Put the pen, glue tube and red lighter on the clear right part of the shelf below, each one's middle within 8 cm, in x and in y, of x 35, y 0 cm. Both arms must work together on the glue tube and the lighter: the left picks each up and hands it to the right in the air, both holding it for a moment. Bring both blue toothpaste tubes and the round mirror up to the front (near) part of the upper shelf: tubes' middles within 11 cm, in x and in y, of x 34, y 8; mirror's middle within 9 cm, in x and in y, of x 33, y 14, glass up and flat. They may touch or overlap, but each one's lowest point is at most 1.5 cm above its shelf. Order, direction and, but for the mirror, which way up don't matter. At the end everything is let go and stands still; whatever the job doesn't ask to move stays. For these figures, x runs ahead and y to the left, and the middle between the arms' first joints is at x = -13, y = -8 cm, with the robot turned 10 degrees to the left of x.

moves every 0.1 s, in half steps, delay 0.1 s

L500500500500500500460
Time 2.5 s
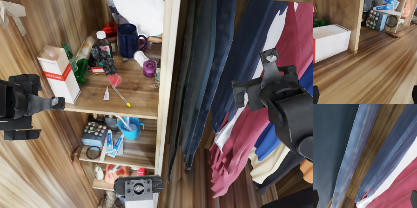C549 R568596357494534594594470516099e635611287 L430612339501582557506557418099e447542245

L498502502500500500460
L498502502500500500460
L498502500500500500474
L498502500500500500489
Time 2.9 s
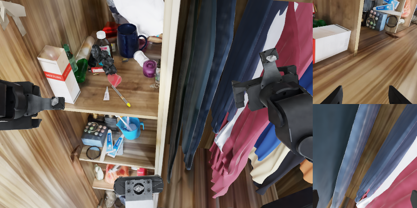C549 R568596357494534594594470516099e635611287 L430612339501582557506557418040e447542245

hold
hold
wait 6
L500500504500502502500e502498506
L501500512498508506500e501498514
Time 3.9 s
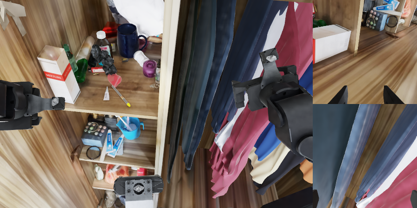C549 R568596357494534594594470516099e635611287 L430612339501582557505557418038e447541246

L506500526497516510500e500496528
L514500543497524516500e501494546
L519498555497530520500e503492556
L526498564497536520500e502494564
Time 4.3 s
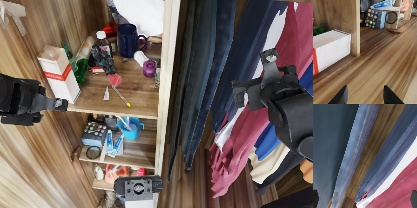C549 R568596357494534594594470516099e635611287 L432613345501584554485553417038e446541253

L532504572495542522500e502496574
L536508574493546524500e503498580
L544512577493548524500e505502582
L548516575491548521500e505506582
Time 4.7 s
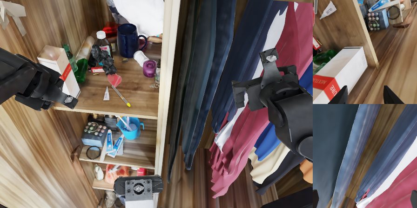C549 R568596357494534594594470516099e635611287 L437616358503588548449543425038e446540267

L550520571489548519500e505510584
L550524567489546519500e503514582
L548526563489544519500e503516578
L551526557489540515500e504518572
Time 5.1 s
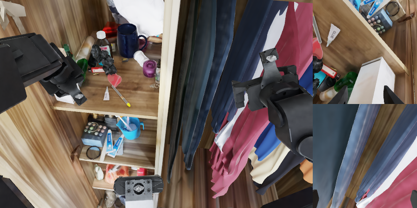C549 R568596357494534594594470516099e635611287 L446622370504593537420525445038e446542283

L545524551491536514500e504520566
L540522542491532510500e505518554
L532518534494524508500e503516546
L524512527496516508500e504514534
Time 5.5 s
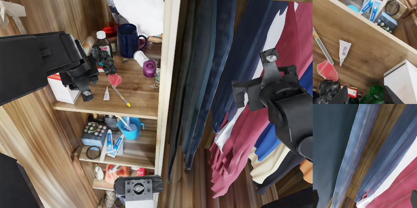C549 R568596357494534594594470516099e635611287 L452628377503596529408514464038e445546294

L519506519498510504500e505508520
L511500513e506504508
L506498506
L506498506
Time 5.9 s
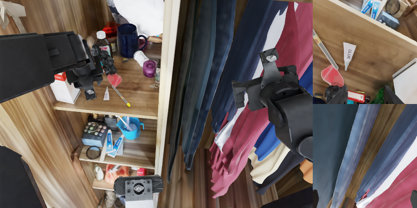C549 R568596357494534594594470516099e635611287 L454629379503596528406512467038e445547297

L506496506
L506496506
L504498504
hold
hold
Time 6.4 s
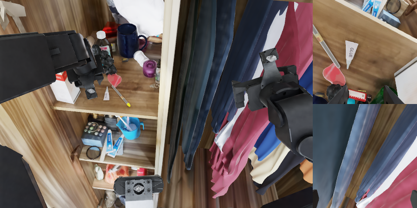C549 R568596357494534594594470516099e635611287 L454628380503596528406512468038e446548299

hold
L505504510500506502500e499504512
L516516535496516508500e498518542
L527530560491522510500e496538574
L534540576489524509500e495550592
L530534572492520508500e495552582
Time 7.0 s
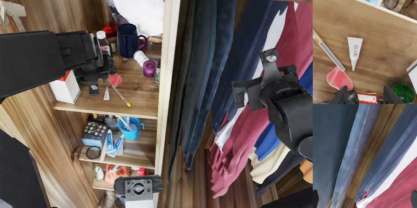C549 R568596357494534594594470516099e635611287 L458634389498598522401501484038e445552308

L523518551498510502500e497536552
L509500525e499514518
L502492506
L500492502
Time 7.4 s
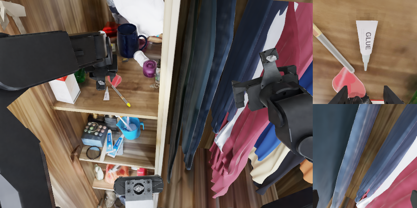C549 R568596357494534594594470516099e635611287 L461637396498598520401500488038e445558317

L500492500
L500492500
L500494500
L500494500
hold
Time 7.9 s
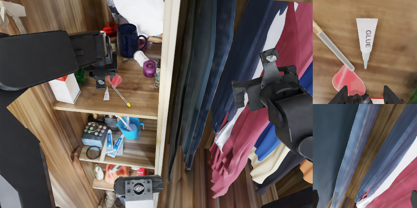C549 R568596357494534594594470516099e635611287 L461637396498598521401500488038e445558317

hold
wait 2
L500526492500502500500e500504504
L503574478e499510514
L502594462494504502500e499514518
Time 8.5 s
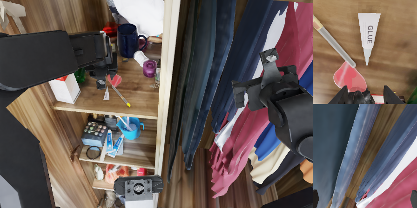C549 R568596357494534594594470516099e635611287 L462639397499597526401502488038e445558317

L494572464488504503500e499512514
L493538480492500502500
L494514494
L496510496
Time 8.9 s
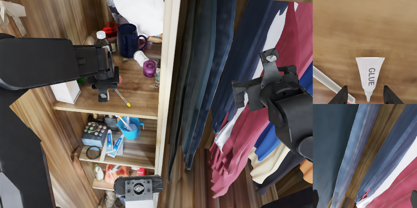C549 R568596357494534594594470516099e635611287 L462647392498598522401500490038e445559319

L496510496
L496510496
L498508496
L498506496
L500504498
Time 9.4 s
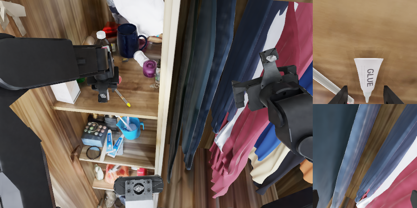C549 R568596357494534594594470516099e635611287 L461648392498598522401500490038e445559319

hold
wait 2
L500502500498500500495
L500502500498500500495
L498502502500500500493
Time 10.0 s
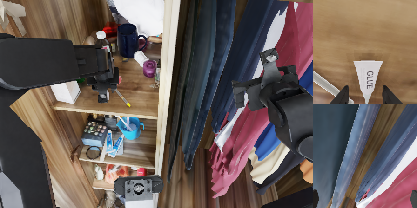C549 R568596357494534594594470516099e635611287 L461648392498598521401500490033e445559319

L500500500500500500493
L500498500500500500493
L500498502500500500493
L500498502500500500493
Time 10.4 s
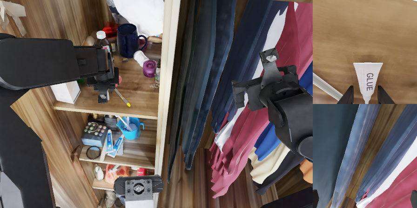C549 R568596357494534594594470516099e635611287 L461648392498598521401500490022e445559319

L500500500500500500493
L500500500500500500493
L500500500500500500493
L500500500500500500494
